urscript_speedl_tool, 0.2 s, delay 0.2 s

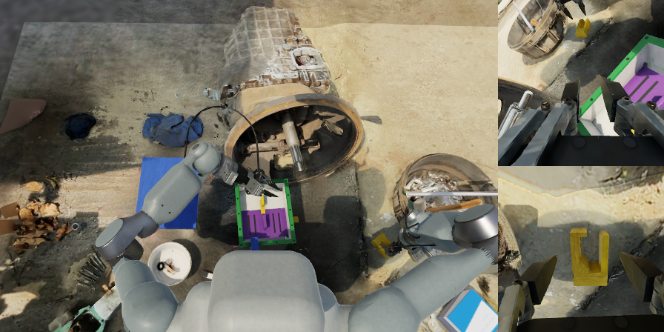R 530 1490 274, 0 100 -2, -79 -1 -62, 72. L 88 1289 424, 80 57 -20, -52 48 -71, 23. Camera 1583, -1 93 38, 100 1 0

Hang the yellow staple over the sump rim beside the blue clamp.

speedl(in_tool([0.002, 0.003, 0.042, 0.00, 0.00, 0.00]), a=5) # right
rq_move(70) # right
speedl(in_tool([0.000, 0.000, 0.000, 0.00, 0.00, 0.00]), a=5) # left
rq_move(196) # left
